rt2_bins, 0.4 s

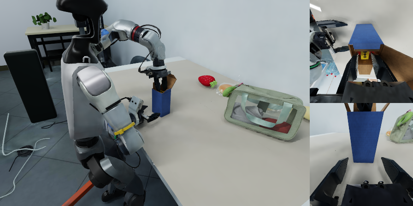R 239 -6 37, 96 28 -6, 28 -96 1, 81. L 296 9 120, 4 -22 -97, 97 24 -1, 29. Camera -60 -638 483, 38 77 -50, 90 -45 0

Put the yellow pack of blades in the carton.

0 131 130 130 128 128 125 1 125 128 150 127 128 130 168
